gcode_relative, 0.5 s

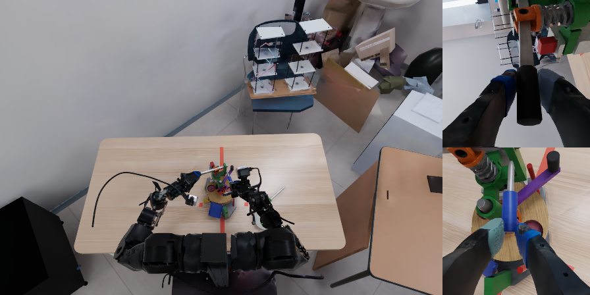R 319 -52 189, 63 42 -66, 33 -91 -27, 12. L 350 89 218, 63 -75 -21, -8 20 -98, 16. Camera -131 -18 1224, 52 1 -86, -2 -100 -2

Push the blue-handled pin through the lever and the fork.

T1 G91 G1 X-16.2 Y18.3 Z13.1 A3.7 B2.5 C3.2 S0.0
T2 G91 G1 X0.0 Y0.0 Z0.0 A0.0 B0.0 C0.0 S0.0
